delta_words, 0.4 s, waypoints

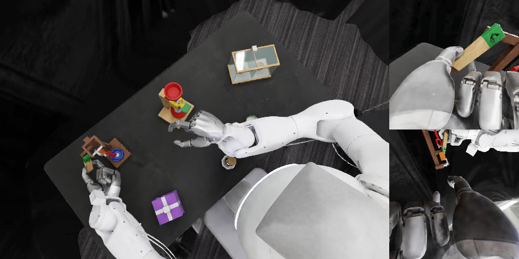R -68 765 129, -91 38 -17, 36 50 -79, 35, tips -47 -75 199, -45 -117 199, -22 -77 98, -3 -78 93, 16 -85 82. L -408 894 32, -71 -20 68, 52 50 69, 22, tips -47 77 196, -48 107 195, -28 75 100, -8 77 94, 9 86 86. Camera 996, 0 98 19, 100 0 0

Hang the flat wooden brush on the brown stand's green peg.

R right 0 tipaway 0 open 2t500499500i500500500r500500500 L right 2 down 2 away 3 tipaway 3 ccw 1 tipright 3 open 6t498497501i499502501r500500500
